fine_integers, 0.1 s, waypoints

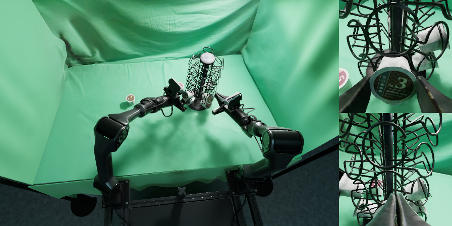R 362 -218 178, 88 45 -16, 45 -89 0, 0. L 404 -64 132, 46 -76 -46, -85 -52 1, 49. Camera -163 46 991, 48 -3 -87, -8 -100 -1
36246,-21788,17828,-21218,-5081,-18108,0,40441,-6429,13173,20230,-11253,12238,4930

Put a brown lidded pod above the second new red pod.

36214,-21865,17784,-21206,-5028,-18100,0,40675,-7077,12959,20238,-11280,12249,4353
